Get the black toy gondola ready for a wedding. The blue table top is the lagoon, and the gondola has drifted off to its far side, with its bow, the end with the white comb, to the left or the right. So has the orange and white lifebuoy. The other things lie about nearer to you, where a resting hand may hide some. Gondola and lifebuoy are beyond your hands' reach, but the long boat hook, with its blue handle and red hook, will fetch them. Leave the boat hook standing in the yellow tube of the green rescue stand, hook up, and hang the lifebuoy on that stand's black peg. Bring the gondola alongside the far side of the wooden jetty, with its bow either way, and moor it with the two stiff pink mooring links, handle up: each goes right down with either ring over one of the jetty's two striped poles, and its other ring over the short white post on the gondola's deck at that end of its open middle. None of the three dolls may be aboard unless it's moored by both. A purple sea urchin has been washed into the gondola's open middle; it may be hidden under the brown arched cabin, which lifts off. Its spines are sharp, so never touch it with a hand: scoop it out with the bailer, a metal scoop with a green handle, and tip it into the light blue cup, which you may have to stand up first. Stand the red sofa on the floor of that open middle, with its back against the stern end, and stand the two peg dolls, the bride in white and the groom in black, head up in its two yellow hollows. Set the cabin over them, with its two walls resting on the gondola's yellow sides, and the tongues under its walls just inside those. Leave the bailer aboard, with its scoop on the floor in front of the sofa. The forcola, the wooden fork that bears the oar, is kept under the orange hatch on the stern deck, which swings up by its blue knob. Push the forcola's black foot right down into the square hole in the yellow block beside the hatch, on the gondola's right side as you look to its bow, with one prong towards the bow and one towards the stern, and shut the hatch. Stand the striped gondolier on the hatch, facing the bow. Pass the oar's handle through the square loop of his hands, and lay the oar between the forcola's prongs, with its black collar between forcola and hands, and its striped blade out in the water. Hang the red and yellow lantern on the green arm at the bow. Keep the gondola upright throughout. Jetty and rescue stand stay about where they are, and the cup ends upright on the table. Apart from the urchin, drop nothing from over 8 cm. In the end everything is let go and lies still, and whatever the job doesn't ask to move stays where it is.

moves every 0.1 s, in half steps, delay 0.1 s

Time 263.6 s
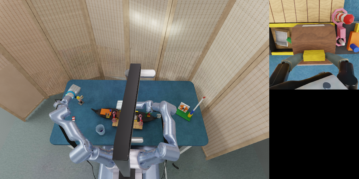C556 R474800395501600505401500513039e555710355 L371791430480598505524500597036e394703345

R492508504493498500490
R492510504
R494508501
R497502501
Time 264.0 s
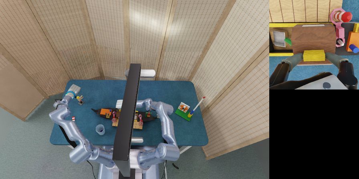C556 R473801396500600501401500513039e550711356 L371791430480598505524500597036e394703345

hold
hold
hold
R498500499500500500520
R498500499499500502520
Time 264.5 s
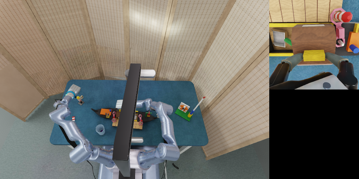C556 R473802396500600501401500512039e550711356 L371791430480598505524500597036e394703345

R498500499499500502517
R500500500500500500506
hold
hold
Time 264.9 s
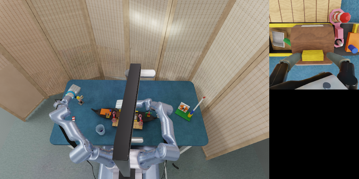C556 R473801396500600500401500512049e550711356 L371791430480598505524500597036e394703345

hold
R500482500
R502462501
R509440504
R519430503500504500500
R516452506
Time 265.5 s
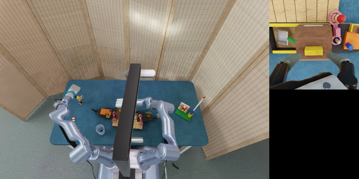C556 R473793395500600500401500512049e552705355 L371791430480598505524500597036e394703345

R537476506500508500500
R562490498500512500500
R578488502500516500500
R578486502499516502500
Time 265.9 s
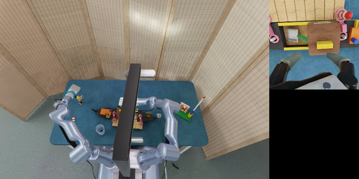C556 R482789395500600501401500517049e559698353 L371791430480598505524500597036e394703345

R578486502500516500500
R578490502498516499500
R549492502499512502500
R550492500500510500500
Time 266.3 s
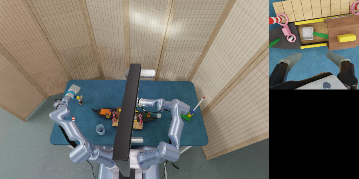C556 R496786395500600500403500526049e570694349 L371791430480598505524500597036e394703345

R563492496499512502500
R580490503500516500500
R554494502500512500500
R550492500500510500500
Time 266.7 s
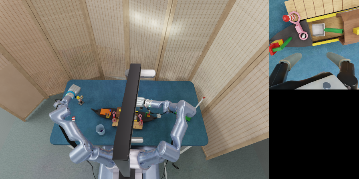C556 R508785395500600500406500534049e578692345 L371791430480598505524500597036e394703345

R563492496499512502500
R580492499500514500500
R553496500500510500500
R550494500500510500500 L500516500
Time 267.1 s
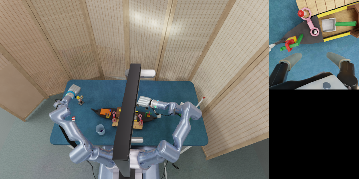C556 R519784394500600500408500540049e583689340 L371791430480598505524500597036e394703345

R563492496500512500500 L497530501
R580492499499514497500 L498542499
R552494498500510500500 L500528500
R552494498500510500500 L501522498
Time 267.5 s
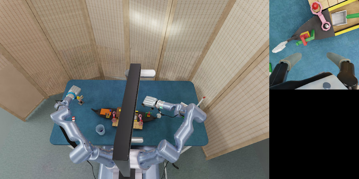C556 R531782394500600500412500547049e587687336 L370797430479598505524500597036e394708345

R563492496500512500500 L500522500
R580492499500514500500 L498530499
R553494500500510500500 L500520500
R553494500501510498500 L500516500
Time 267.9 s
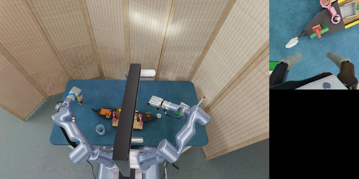C556 R542781393500600500415500553049e590685331 L369801431480598505524500597036e394712345

R560492497500512500500 L500514500
R573494496498514499500 L501518498
R554496498500510500500 L501512498
R527496499 L501506498
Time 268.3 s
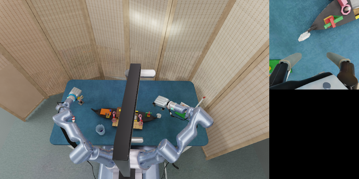C556 R553780393500600500419500559049e593684328 L369803431480598505524500597036e394715345

R510500499
R504500501
R504500501
hold
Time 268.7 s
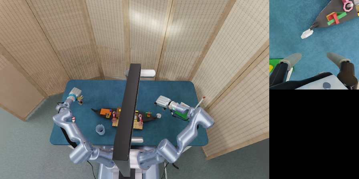C556 R555779393500600500420500560049e593684327 L369803431480598505524500597036e394715345

L502502501500500500462
L502502501500500500462
L500500500500500500486
L498502499500500500486
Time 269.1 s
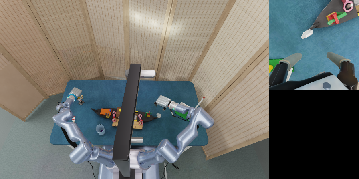C556 R555779393500600500420500560049e593684327 L369804431480598505524500597018e394715345

L498502499500500500486
L500488500
L501474498
L499474502
L498474503
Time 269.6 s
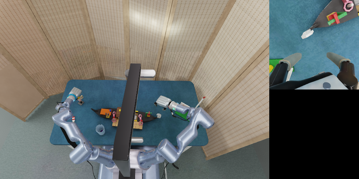C556 R555779393500600500420500560049e593684327 L369801430480598505524500597018e394713345

L500478500
L501476503
L499480504
L499484502
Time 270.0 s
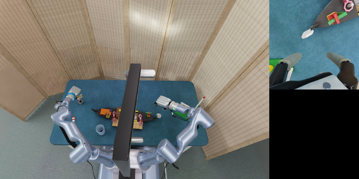C556 R555779393500600500420500560049e593684327 L370797430480598505524500597019e394709345

L497484501
L499482502
L499482502
L500490500
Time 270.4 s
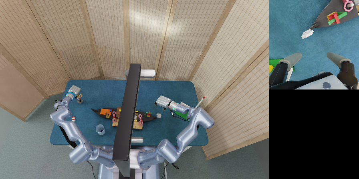C556 R555779393500600500420500560049e593684327 L369795430480598505524500597019e394707345

L500496500
hold
L501496503
L499496502
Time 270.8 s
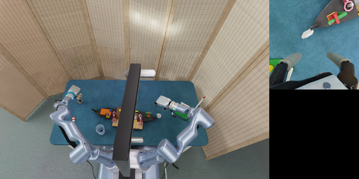C556 R555779393500600500420500560049e593684327 L370794430480598505524500597019e394706345

hold
hold
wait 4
R506516523 L523488491500510500490
R514532548 L544476481500522500490
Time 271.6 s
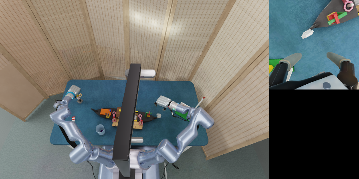C556 R556780394500600500420500561049e593685328 L370794430480598505525500597019e394705345

R513542559 L555466479500526500490
R507542558 L552466477502526501490
R507542558 L553468478502528501490
R507544558 L552470477501528498490
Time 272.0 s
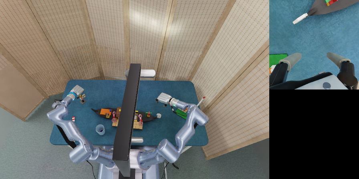C556 R560787405500600500421500561049e591695335 L380788426481598509541500591019e394698343

R507544558 L553470478501526498490
R505544557 L552470477500526500490
R505544557 L553470478500526500490
R499530531 L557474476502528501490
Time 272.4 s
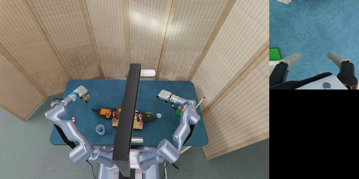C556 R563794418499600500421500562049e588709342 L391782421484598512557499582019e394692342

R492518504 L563478470502532501490
R493508496 L552484477500526500490
L551490479500526500490
L559496472500530500490
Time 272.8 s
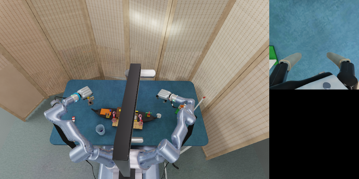C556 R563797420500600500420500561049e585717344 L402778416487598515571499570019e395689341

L553498475501526498490
L553504475501526498490
L559510472500530500490
L557508476500526500490
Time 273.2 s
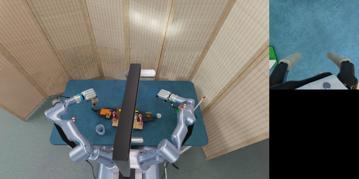C556 R563797420500600500420500560049e585717344 L412778411490598518583498555019e396689342

L555508479501526498490
L554510476501526498490
L554512476500526500490
L533506486500514500490
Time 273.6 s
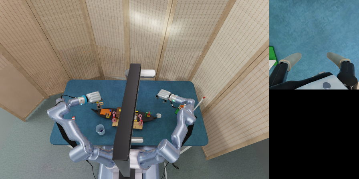C556 R563797420500600500420500560049e585717344 L423780406494598520592498540019e398691344

L526506491500512500490
L527506489500514500490
L529506488501514498490
L523504491501510498490
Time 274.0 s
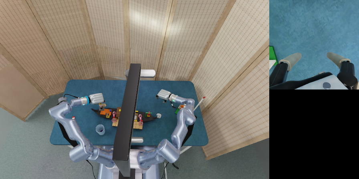C556 R563797420500600500420500560049e585717344 L428781404496598520595498531019e399692345

L517504492500508500490
L516502494500508500490
L516502494500508500490
L516504494500508500490
